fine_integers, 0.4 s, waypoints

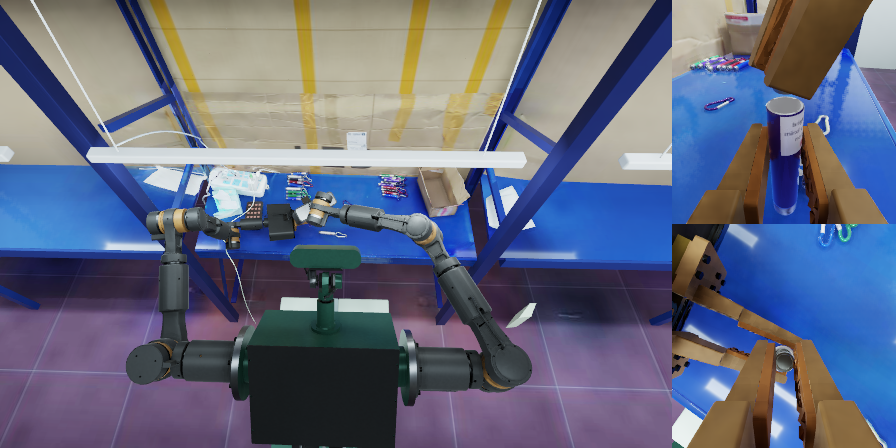R 564 98 117, 37 26 -89, 57 -82 0, 7. L 564 107 80, 21 -97 -15, -98 -21 1, 12. Camera -168 -45 1219, 53 3 -85, 3 -100 -2
56392,9770,11721,-27940,-8719,-6719,705,56435,10706,7991,14873,-11913,12705,1210

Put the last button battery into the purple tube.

56422,9837,11547,-27914,-8746,-6715,439,56483,10673,8314,14799,-11921,12755,0
